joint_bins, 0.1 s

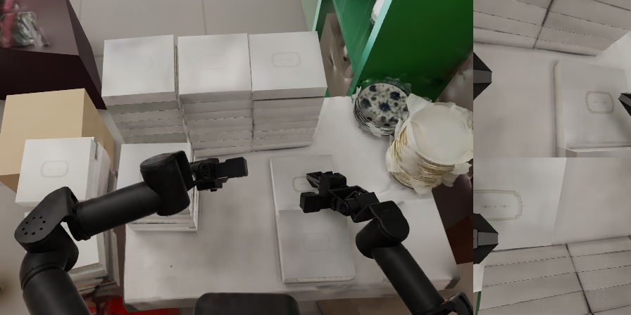R joints -19 -43 33 -99 27 10 37, 536 -186 118, 63 43 -64, 71 1 71, 0. L joints -69 42 -79 -111 29 60 -24, 507 73 169, 38 -35 -85, -92 -18 -33, 0. Camera 43 5 1232, 44 3 -90, 5 -100 -1

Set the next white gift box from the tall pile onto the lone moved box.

126 134 132 118 134 141 134 0 121 141 129 120 129 125 119 1
